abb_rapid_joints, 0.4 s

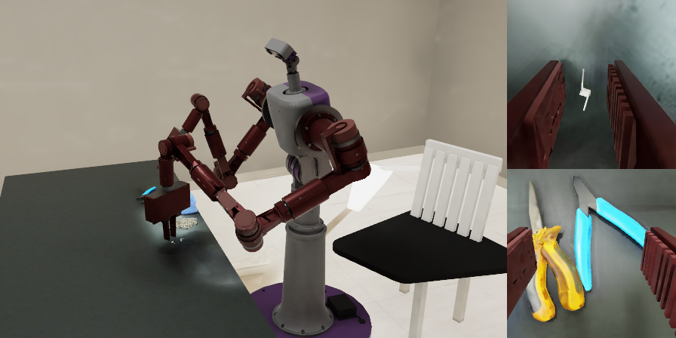R joints 141 -92 -91 -122 0 127 -2, 504 -257 109, 58 4 -82, 7 -100 0, 51. L joints 13 87 -33 -81 -59 114 -11, 546 145 26, 0 0 -100, -80 -60 0, 20. Base. Camera 761 1707 820, -29 -89 -34, -95 31 0
T_ROB_R: MoveAbsJ [141.2,-91.7,-90.5,-122.3,0.4,127.0,-2.2], vmax, fine, tool0;
T_ROB_R: g_MoveTo 50.9;
T_ROB_L: MoveAbsJ [12.6,87.4,-32.9,-81.3,-58.6,114.1,-11.1], vmax, fine, tool0;
T_ROB_L: g_MoveTo 19.6;
Set_base [0.0,0.0,0.0];

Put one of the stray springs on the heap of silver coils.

T_ROB_R: g_MoveTo 49.5;
T_ROB_L: MoveAbsJ [13.2,87.2,-32.7,-81.7,-58.3,113.8,-11.1], vmax, fine, tool0;
T_ROB_L: g_MoveTo 18.4;
